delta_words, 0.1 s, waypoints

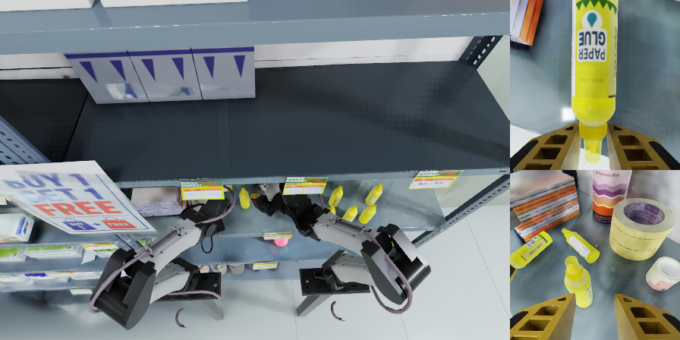R 1 863 444, -68 46 58, 65 0 76, 31. L -172 955 370, -14 91 39, 94 -1 35, 20. Camera 984, -1 85 52, 100 1 0

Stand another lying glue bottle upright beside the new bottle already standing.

R right 58 up 12 tipaway 1 ccw 2 tipleft 1 open 1 L right 5 up 14 away 12 tipaway 2 cw 8 tipleft 11 close 13
